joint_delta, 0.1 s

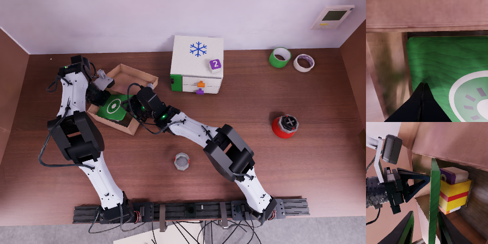R joints 47 131 96 8 -17 81, 395 257 132, 36 82 -44, -17 -40 -90, 31. L joints 15 131 114 -70 2 40, 439 369 77, 6 -3 -100, -41 -91 0, 0. Camera 29 34 894, 36 -1 -93, -2 -100 0

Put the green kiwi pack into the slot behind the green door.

R506504502496509505499
